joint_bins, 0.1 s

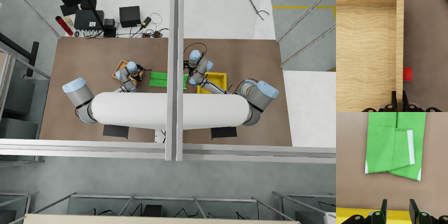R joints 46 -52 101 -103 119 -33, 500 -190 194, 0 0 -100, 100 -1 0, 33. L joints -44 -112 -92 -104 -117 -34, 480 324 46, 0 0 -100, -41 -91 0, 9. Camera -196 13 1655, 21 0 -98, 1 -100 0

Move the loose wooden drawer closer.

128 128 128 128 128 128 98 128 126 129 128 128 120 0
